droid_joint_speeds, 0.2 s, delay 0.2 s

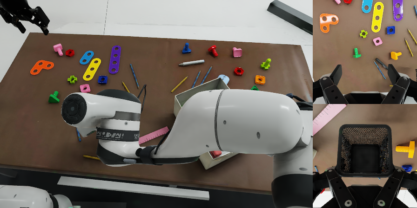R joints 30 18 39 -104 -42 118 -84, 346 148 144, 42 -8 -90, 14 99 -2, 76. L joints -1 -1 4 -92 -1 93 9, 558 464 340, 3 -1 -100, -7 -100 1, 87. Camera -8 -38 847, 51 6 -86, 9 -100 -2

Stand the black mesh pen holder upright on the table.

[-0.39, 0.06, 0.04, 0.24, 0.78, -0.09, -0.83, 0.60, 0.00, 0.00, 0.00, 0.00, 0.00, 0.00, 0.00, 0.00]
